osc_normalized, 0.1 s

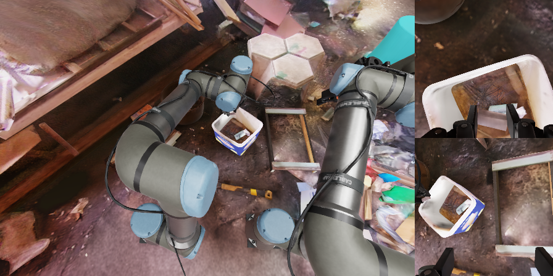R 377 -398 412, 26 31 -91, -2 -94 -33, 87. L 497 -81 193, 10 1 -100, 54 -84 4, 34. Camera -106 18 1016, 49 1 -87, 4 -100 1

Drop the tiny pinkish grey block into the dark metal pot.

[0.000, 0.000, 0.000, 0.000, 0.000, 0.000, -0.99, 0.079, 0.144, 0.004, -0.004, 0.015, 0.000, 1.00]
